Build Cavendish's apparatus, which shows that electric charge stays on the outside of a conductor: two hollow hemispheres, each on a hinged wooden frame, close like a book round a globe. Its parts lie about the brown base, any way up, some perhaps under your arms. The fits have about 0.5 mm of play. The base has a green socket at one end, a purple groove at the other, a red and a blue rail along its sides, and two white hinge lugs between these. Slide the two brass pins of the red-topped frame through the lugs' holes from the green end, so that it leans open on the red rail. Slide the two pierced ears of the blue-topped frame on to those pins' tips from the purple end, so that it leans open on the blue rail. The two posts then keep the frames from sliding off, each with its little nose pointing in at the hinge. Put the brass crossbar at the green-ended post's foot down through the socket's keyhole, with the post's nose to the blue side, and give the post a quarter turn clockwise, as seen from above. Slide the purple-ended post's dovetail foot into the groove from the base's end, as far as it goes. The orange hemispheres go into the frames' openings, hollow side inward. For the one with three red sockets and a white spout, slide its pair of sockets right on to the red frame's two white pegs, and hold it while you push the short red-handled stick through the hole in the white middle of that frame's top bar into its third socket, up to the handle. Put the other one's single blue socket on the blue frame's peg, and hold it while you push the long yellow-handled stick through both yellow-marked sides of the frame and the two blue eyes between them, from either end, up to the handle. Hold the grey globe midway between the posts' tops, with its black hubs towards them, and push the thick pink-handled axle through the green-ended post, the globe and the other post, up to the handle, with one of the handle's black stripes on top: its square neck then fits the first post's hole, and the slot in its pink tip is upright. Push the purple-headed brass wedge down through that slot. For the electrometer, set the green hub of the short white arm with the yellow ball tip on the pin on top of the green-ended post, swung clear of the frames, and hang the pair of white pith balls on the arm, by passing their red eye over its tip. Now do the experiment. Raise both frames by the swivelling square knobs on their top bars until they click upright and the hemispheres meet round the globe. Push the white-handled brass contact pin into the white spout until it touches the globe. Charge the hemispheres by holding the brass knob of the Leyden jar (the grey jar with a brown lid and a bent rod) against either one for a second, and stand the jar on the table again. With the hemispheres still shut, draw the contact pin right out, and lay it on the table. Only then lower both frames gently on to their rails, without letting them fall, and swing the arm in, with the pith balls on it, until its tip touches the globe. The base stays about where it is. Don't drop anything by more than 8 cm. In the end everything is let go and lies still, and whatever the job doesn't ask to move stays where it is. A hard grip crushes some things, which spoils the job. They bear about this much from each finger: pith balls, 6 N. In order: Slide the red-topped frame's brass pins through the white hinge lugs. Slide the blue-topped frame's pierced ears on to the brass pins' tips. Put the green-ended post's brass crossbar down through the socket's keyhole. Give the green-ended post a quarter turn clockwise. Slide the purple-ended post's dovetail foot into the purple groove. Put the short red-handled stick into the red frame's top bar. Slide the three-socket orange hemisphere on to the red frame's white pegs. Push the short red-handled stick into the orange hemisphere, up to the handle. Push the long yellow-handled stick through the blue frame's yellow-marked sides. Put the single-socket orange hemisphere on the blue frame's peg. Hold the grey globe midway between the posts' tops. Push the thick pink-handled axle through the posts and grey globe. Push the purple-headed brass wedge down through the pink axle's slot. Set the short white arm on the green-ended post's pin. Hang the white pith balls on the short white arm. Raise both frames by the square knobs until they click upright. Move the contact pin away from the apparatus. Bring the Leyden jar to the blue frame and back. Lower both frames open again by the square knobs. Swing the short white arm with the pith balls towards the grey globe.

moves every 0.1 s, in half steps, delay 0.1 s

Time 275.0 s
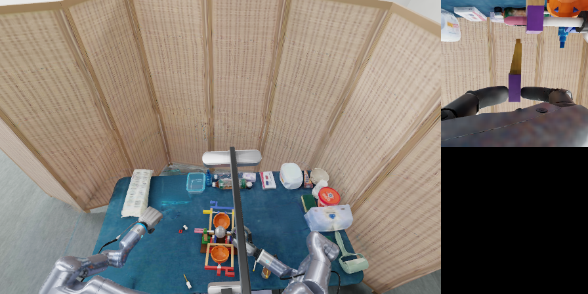C546 R526758368507524597400502506013e598711326 L421765372500600501538499592024e396667293

hold
hold
hold
R500502500
R500506498500498502490
R500510498
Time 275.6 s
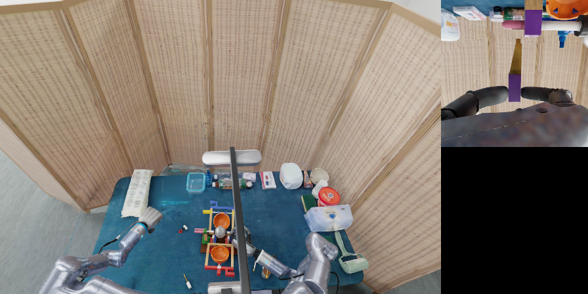C546 R526758368506524597400501506013e597713325 L421765372500600501538499592024e396667293

R500512500
R500510498
R500506498
R502504498
R502504498
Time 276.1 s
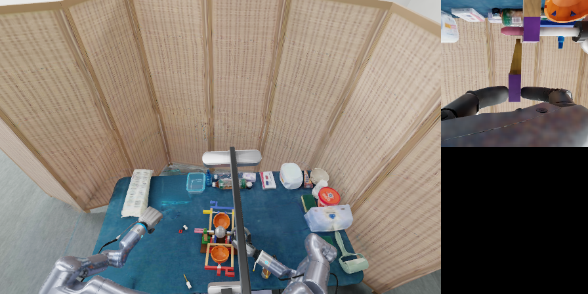C546 R526760368506523597400501506013e597714325 L421765372500600501538499592024e396667293

R500506498
R500506500
R500506500
R500506500
R500508498
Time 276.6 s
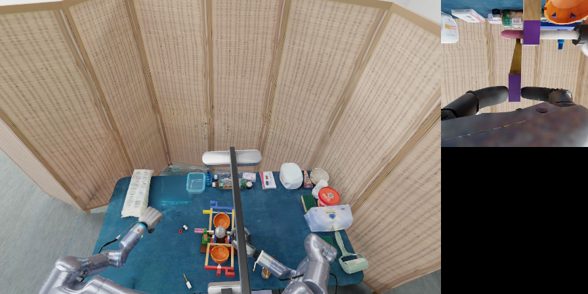C546 R526761368506523597400501505013e597715325 L421765372500600501538499592024e396667293

R502510500
R500514500
R500516498
R498514498
R498514498
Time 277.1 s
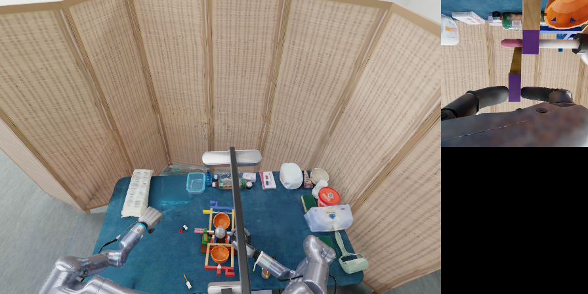C546 R526764368506523597400501506013e596718324 L421765372500600501538499592024e396667293

R498516498
R498516498
R498516498
R498516498
R498514496
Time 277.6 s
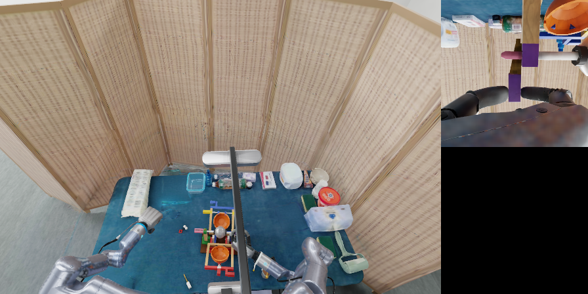C546 R526767369506523597400501506013e595720323 L421765372500600501538499592024e396667293

R498512496
R498510496
R498512496
R498512496
R498512496
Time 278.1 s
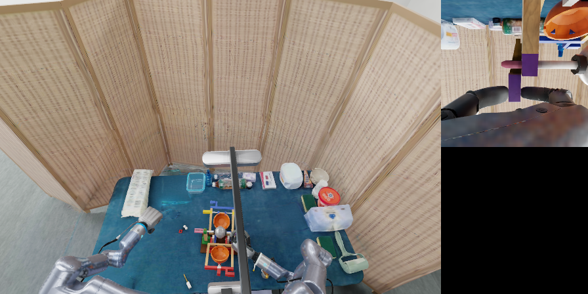C546 R526769368506523597400501506013e594722322 L421765372500600501538499592024e396667293

R498510498
R498508498
R498504496
R498504496
R498502496
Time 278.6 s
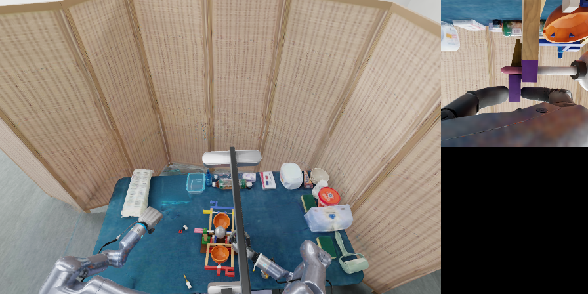C546 R526770368506523597400501506013e594722322 L421765372500600501538499592024e396667293

R498502496
R498502498
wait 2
R498496498
R498490498
R498486498
R498482502
R498482502
R498480502
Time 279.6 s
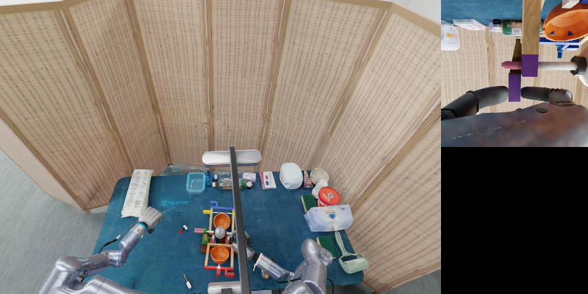C546 R526768368506524597400502506013e595720323 L421765372500600501538499592024e396667293

R500480502
R500484504
R498484504
R498482504
R500480504
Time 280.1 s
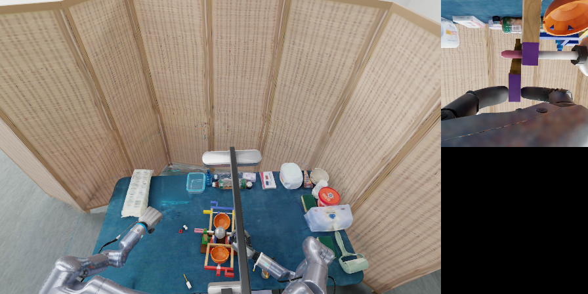C546 R526765368506524597400502505013e596718324 L421765372500600501538499592024e396667293

R500480504
R500482504
R500482504
R500480504
R500480504
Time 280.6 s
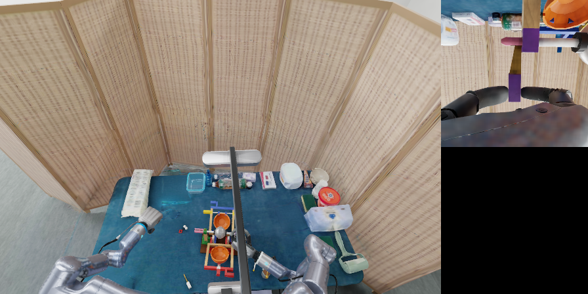C546 R526761367505525597400502505013e597715325 L421765372500600501538499592024e396667293

R500480506
R500482506
R502488508
R502492508
R504494508
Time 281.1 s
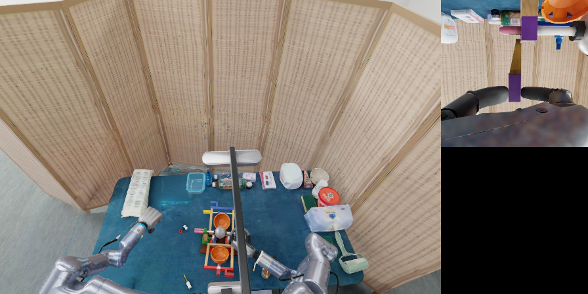C546 R525759367505524597400502505013e597713325 L421765372500600501538499592024e396667293

R504494508
R504494506
R504496506
R502496506
R502498504
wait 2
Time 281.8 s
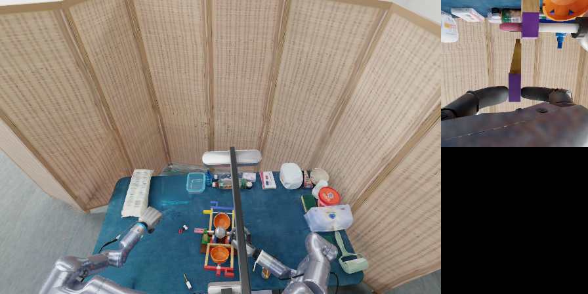C546 R526759368506524597400501505013e597713325 L421765372500600501538499592024e396667293

hold
R502502496496502502490
R502502492492504502490
R502502494494502502490
hold
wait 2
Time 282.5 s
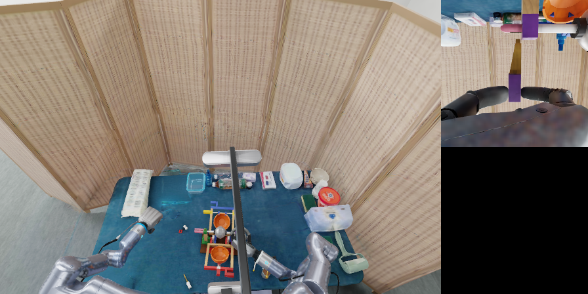C546 R526759367506527596400500507013e598713325 L421765372500600501538499592025e396667293

hold
R500502498
R500502498
R500504498
R500504496
R500506496
R500506498
R500506500
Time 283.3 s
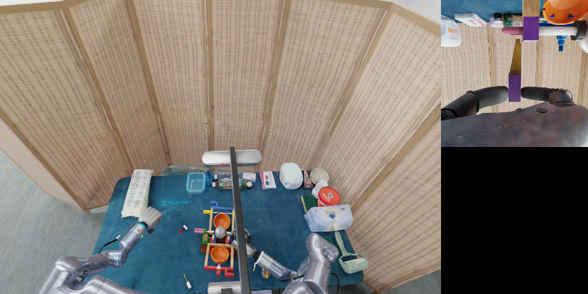C546 R526760367507527596400500507013e598714325 L421765372500600501538499592025e396667293

R500506500
R500506498
R498504498
R498504498
R500506498
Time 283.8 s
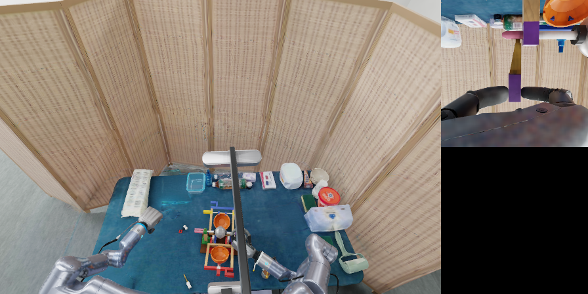C546 R526761367507527596400500507013e597714324 L421765372500600501538499592025e396667293

R500506500
R500506498
hold
hold
hold
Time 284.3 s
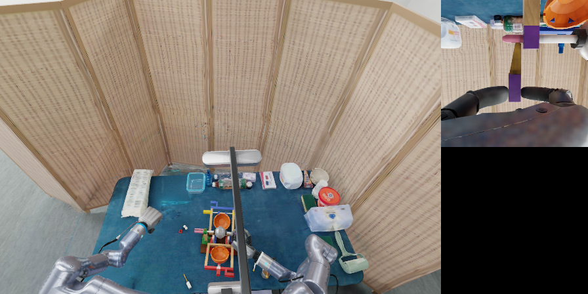C546 R526762367506527596400500507013e597716324 L421765372500600501538499592025e396667293

hold
R498506500
R498510500
R498512500
R498512500
R498512500
R498512500
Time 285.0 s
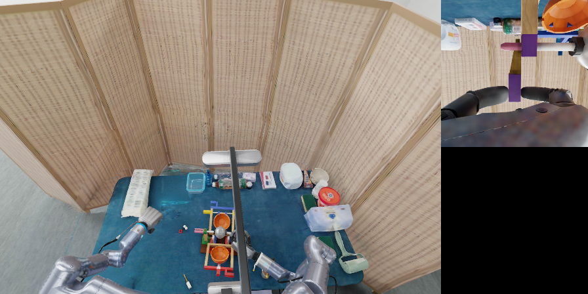C546 R526765367507527596400500507013e596718324 L421765372500600501538499592025e396667293

R498512500
R498512500
R498510500
R498510500
R498510498
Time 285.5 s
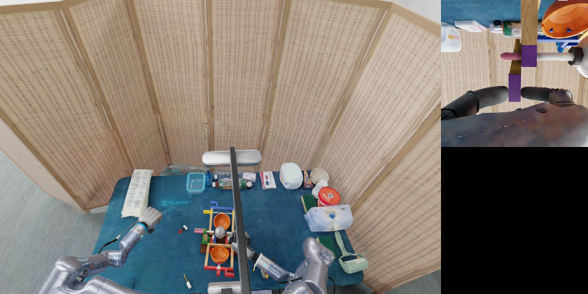C546 R526767367507527596400500507013e596719323 L421765372500600501538499592025e396667293

R498508498
R498508498
R498508498
R498508498
R498508498
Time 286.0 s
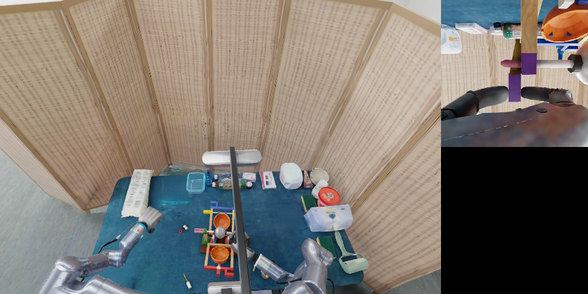C546 R526769367507527596400500507013e595721322 L421765372500600501538499592025e396667293

R498508498
R498508498
R498504498
hold
hold
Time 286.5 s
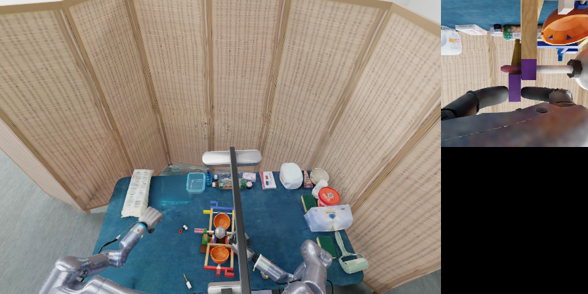C546 R526770367507527596400500507013e594722322 L421765372500600501538499592025e396667293

hold
R498504500
R498504500
R498504498
R498506498
R498506498
R500500500
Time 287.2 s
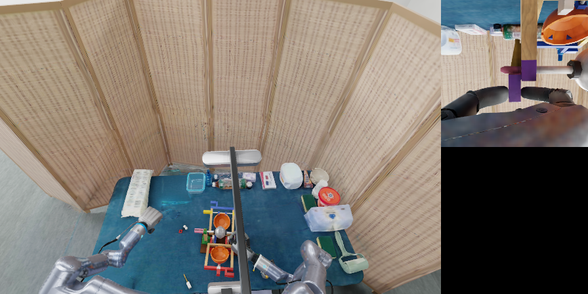C546 R526770367507526596400500507013e594723322 L421765372500600501538499592025e396667293

R500500500500500500490
hold
hold
hold
hold
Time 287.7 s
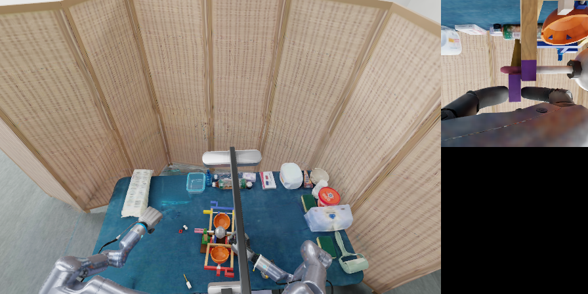C546 R526770367507526596400500507013e594723322 L421765372500600501538499592025e396667293

R500500500500500500516
R500500500500500500516
R500500500500500500512
R500500500500500500505
hold
hold
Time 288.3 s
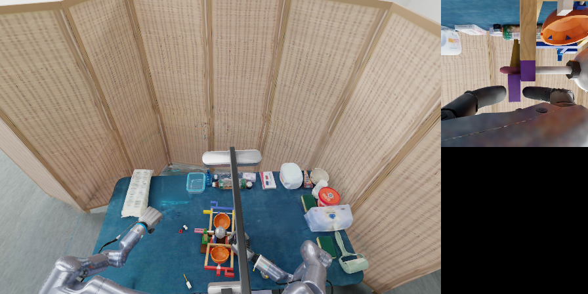C546 R526770367507527596400500507019e595722321 L421765372500600501538499592025e396667293

hold
R499490476
R499482450498500500500
R510474454482504505507
R523470473466506508507
R531490488462508508507
R529512489462508506505
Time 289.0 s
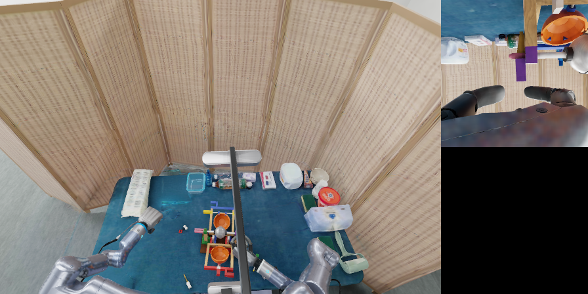C546 R529766358508548587401496512024e601715322 L421765372500600501538499592025e396667293

R527526489462508506505
R528528491462508506500
R528532491462508506500
R528532491464506506500
R528532491464506506500
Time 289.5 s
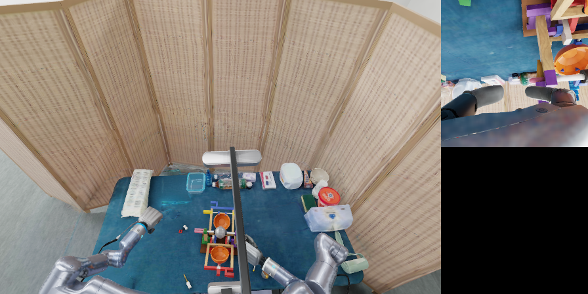C546 R536774355509576565402494520025e604705323 L421765372500600501538499592025e396667293

R530532492464508506500
R528532491464508506500
R528532491464506506500
R530534492464506504500
R530536494464506504500
